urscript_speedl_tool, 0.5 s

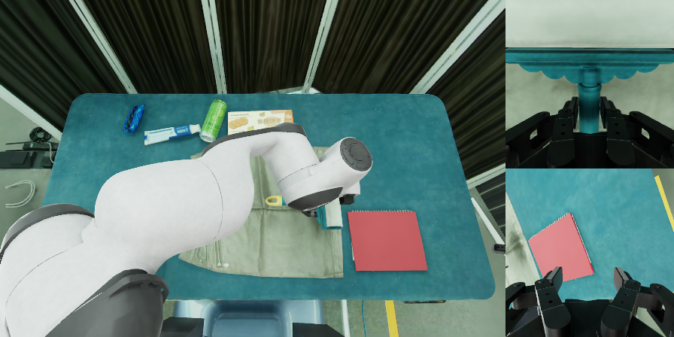R 624 696 42, -46 87 21, 78 50 -37, 62. L 146 776 201, -14 99 0, 0 0 -100, 26. Camera 867, 0 93 36, 100 0 0

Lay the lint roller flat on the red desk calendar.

speedl(in_tool([0.000, -0.001, 0.001, 0.00, 0.00, 0.00]), a=5) # right
rq_move(68) # right
speedl(in_tool([0.041, 0.020, -0.004, 0.00, 0.00, 0.00]), a=5) # left
rq_move(254) # left
